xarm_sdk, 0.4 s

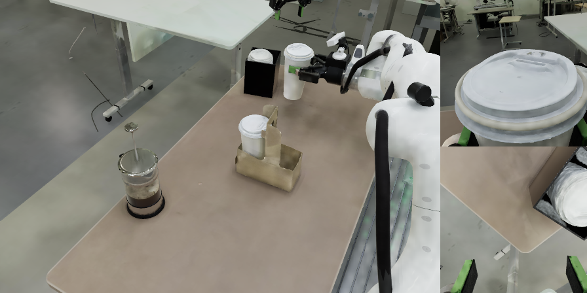R 620 -470 261, 0 -1 -100, 65 76 -1, 82. L 509 -263 209, 100 -4 -7, -4 -100 -1, 78. Camera 175 821 824, 37 -66 -66, -87 -49 0
right.set_servo_cartesian([620.2, -469.6, 261.3, -179.6, 0.6, 139.1])
right.set_gripper_position(850)
left.set_servo_cartesian([509.5, -263.2, 208.9, -169.1, -86.1, -13.0])
left.set_gripper_position(807)

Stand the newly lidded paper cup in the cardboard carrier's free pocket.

right.set_servo_cartesian([619.9, -469.5, 261.5, -179.5, 0.6, 139.1])
left.set_servo_cartesian([491.5, -213.1, 215.8, -174.6, -86.9, -2.4])
left.set_gripper_position(804)
